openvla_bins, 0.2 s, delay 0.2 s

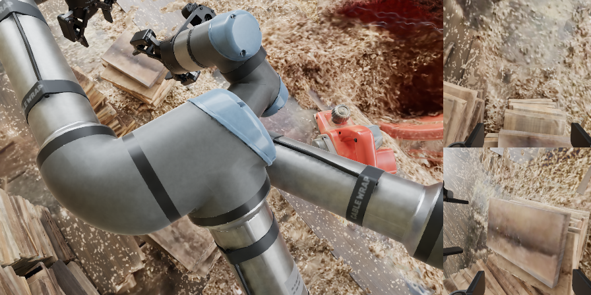R -159 -190 770, -61 -5 79, 68 49 55, 88. L -300 -277 820, -5 39 92, 53 -77 36, 87. Camera 811, 0 -37 -93

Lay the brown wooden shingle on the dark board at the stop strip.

129 129 135 127 129 129 152 132 128 135 131 129 131 139
